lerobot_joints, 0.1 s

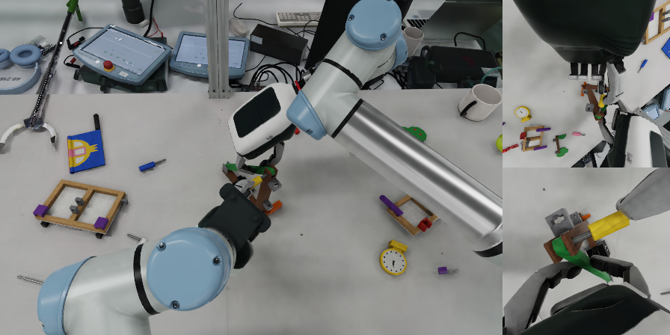R joints 57 -32 73 -188 -153 -128, 574 -76 160, -13 -4 -99, -14 99 -2, 12, tips 21 116 198, 29 140 202, 11 102 144, -14 105 142, -31 108 141. L joints -16 -137 -112 -75 277 105, 507 -51 209, 85 -51 -15, -10 11 -99, 23, tips -28 101 209, -31 138 211, -15 98 148, 10 103 143, 26 109 141. Camera 189 -13 804, 52 -6 -85, -5 -100 4
{"right_j1.pos": 57.4, "right_j2.pos": -32.2, "right_j3.pos": 72.9, "right_j4.pos": -187.9, "right_j5.pos": -152.6, "right_j6.pos": -128.4, "right_grip.pos": 12, "right_thumb_x.pos": 20.7, "right_thumb_y.pos": 115.5, "right_thumb_z.pos": 198.3, "right_index_x.pos": 28.9, "right_index_y.pos": 139.5, "right_index_z.pos": 202.2, "right_middle_x.pos": 11.0, "right_middle_y.pos": 102.3, "right_middle_z.pos": 144.2, "right_ring_x.pos": -14.0, "right_ring_y.pos": 104.6, "right_ring_z.pos": 142.1, "right_little_x.pos": -31.4, "right_little_y.pos": 107.9, "right_little_z.pos": 141.2, "left_j1.pos": -16.0, "left_j2.pos": -137.1, "left_j3.pos": -112.4, "left_j4.pos": -74.7, "left_j5.pos": 277.4, "left_j6.pos": 104.5, "left_grip.pos": 24, "left_thumb_x.pos": -28.3, "left_thumb_y.pos": 101.4, "left_thumb_z.pos": 209.2, "left_index_x.pos": -31.3, "left_index_y.pos": 138.4, "left_index_z.pos": 211.0, "left_middle_x.pos": -14.5, "left_middle_y.pos": 97.9, "left_middle_z.pos": 147.9, "left_ring_x.pos": 9.8, "left_ring_y.pos": 103.3, "left_ring_z.pos": 143.4, "left_little_x.pos": 26.4, "left_little_y.pos": 108.6, "left_little_z.pos": 140.5}

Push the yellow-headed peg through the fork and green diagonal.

{"right_j1.pos": 57.1, "right_j2.pos": -32.1, "right_j3.pos": 72.9, "right_j4.pos": -187.8, "right_j5.pos": -152.6, "right_j6.pos": -128.3, "right_grip.pos": 0, "right_thumb_x.pos": 20.6, "right_thumb_y.pos": 115.0, "right_thumb_z.pos": 198.7, "right_index_x.pos": 28.9, "right_index_y.pos": 138.8, "right_index_z.pos": 201.9, "right_middle_x.pos": 11.0, "right_middle_y.pos": 102.3, "right_middle_z.pos": 144.2, "right_ring_x.pos": -14.0, "right_ring_y.pos": 104.6, "right_ring_z.pos": 142.1, "right_little_x.pos": -31.4, "right_little_y.pos": 107.9, "right_little_z.pos": 141.2, "left_j1.pos": -16.3, "left_j2.pos": -137.3, "left_j3.pos": -112.0, "left_j4.pos": -75.3, "left_j5.pos": 277.5, "left_j6.pos": 104.7, "left_grip.pos": 31, "left_thumb_x.pos": -28.1, "left_thumb_y.pos": 102.1, "left_thumb_z.pos": 208.8, "left_index_x.pos": -31.2, "left_index_y.pos": 137.8, "left_index_z.pos": 210.8, "left_middle_x.pos": -14.5, "left_middle_y.pos": 97.9, "left_middle_z.pos": 147.9, "left_ring_x.pos": 9.7, "left_ring_y.pos": 103.3, "left_ring_z.pos": 143.1, "left_little_x.pos": 26.4, "left_little_y.pos": 108.6, "left_little_z.pos": 140.5}
